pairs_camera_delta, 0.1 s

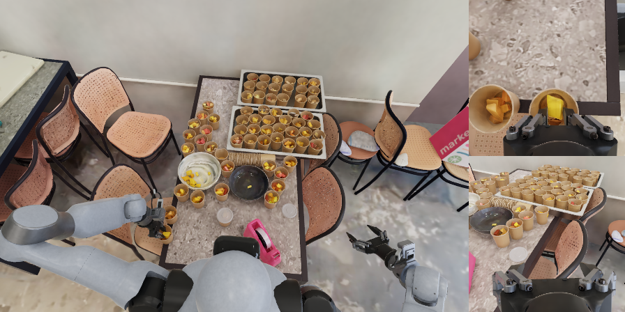R 464 277 1075, -25 -30 92, 95 -25 18, 90. L -306 346 1253, 19 56 81, -4 82 -56, 24. Camera 1298, 2 -56 -83

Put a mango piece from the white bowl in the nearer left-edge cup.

L: position x=-2 y=-2 z=+3 rotation rx=+0.3 ry=-0.4 rz=-0.1 grip=-7
